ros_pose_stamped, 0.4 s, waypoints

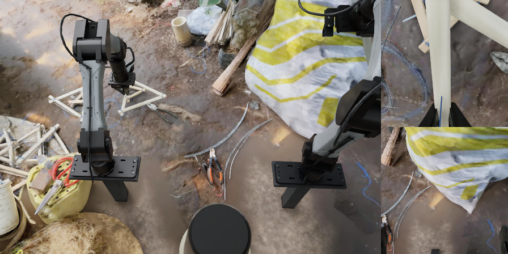R 275 -355 563, 47 -1 -88, 0 -100 1, 98. L 421 343 102, -4 -1 -100, -1 -100 1, 12. Camera -398 11 1135, 53 4 -84, 5 -100 -2
right_pose: {position: {x: 0.2748, y: -0.3551, z: 0.5634}, orientation: {x: 0.970, y: 0.000, z: 0.242, w: 0.003}}
right_gripper: {position: 0.0982}
left_pose: {position: {x: 0.4207, y: 0.3426, z: 0.1019}, orientation: {x: 1.000, y: -0.007, z: -0.022, w: 0.004}}
left_gripper: {position: 0.0117}

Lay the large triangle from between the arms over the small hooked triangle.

right_pose: {position: {x: 0.2749, y: -0.3550, z: 0.5635}, orientation: {x: 0.970, y: 0.000, z: 0.243, w: 0.003}}
left_pose: {position: {x: 0.4878, y: 0.3869, z: 0.0849}, orientation: {x: 0.997, y: 0.080, z: -0.005, w: 0.005}}
left_gripper: {position: 0.0000}
